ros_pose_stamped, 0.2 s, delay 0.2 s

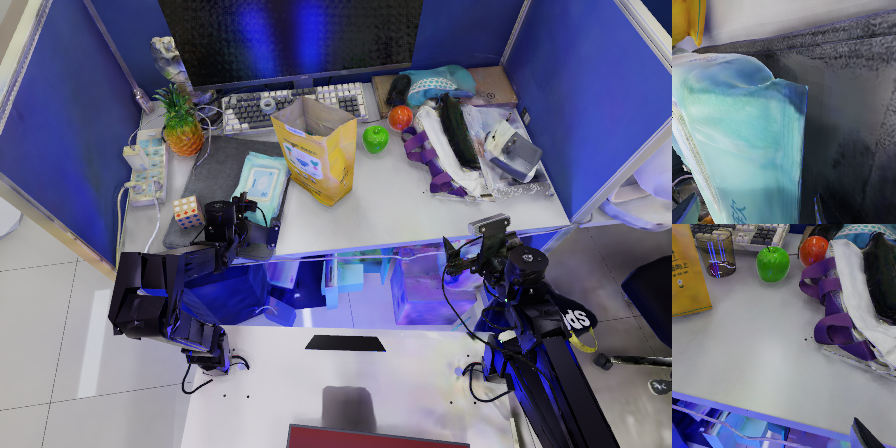R 246 -229 179, 87 34 -36, 36 -93 -1, 84. L 359 271 59, 78 -13 -61, -58 23 -79, 52. Camera -167 28 949, 49 2 -87, 3 -100 -1
right_pose: {position: {x: 0.2456, y: -0.2286, z: 0.1793}, orientation: {x: -0.811, y: -0.147, z: -0.556, w: 0.106}}
right_gripper: {position: 0.0844}
left_pose: {position: {x: 0.3595, y: 0.2715, z: 0.0589}, orientation: {x: -0.534, y: 0.721, z: -0.318, w: 0.306}}
left_gripper: {position: 0.0525}

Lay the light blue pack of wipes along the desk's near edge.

right_pose: {position: {x: 0.2459, y: -0.2286, z: 0.1793}, orientation: {x: -0.811, y: -0.147, z: -0.556, w: 0.106}}
right_gripper: {position: 0.0847}
left_pose: {position: {x: 0.3746, y: 0.2706, z: 0.0575}, orientation: {x: -0.538, y: 0.715, z: -0.320, w: 0.312}}
left_gripper: {position: 0.0474}
